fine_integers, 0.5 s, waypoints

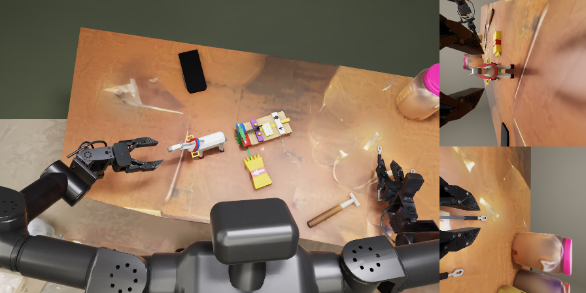R 371 -563 64, 86 -15 -50, -17 -99 0, 32. L 394 252 139, 28 -82 -51, 95 32 1, 63. Camera 13 58 1315, 32 -1 -95, -1 -100 1
37114,-56323,6434,26338,-2266,15304,3217,39450,25221,13932,12829,17749,-7286,6326

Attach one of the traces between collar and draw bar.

39720,-56365,1757,26365,-2202,15308,3226,39449,25222,13931,12831,17735,-7285,6422
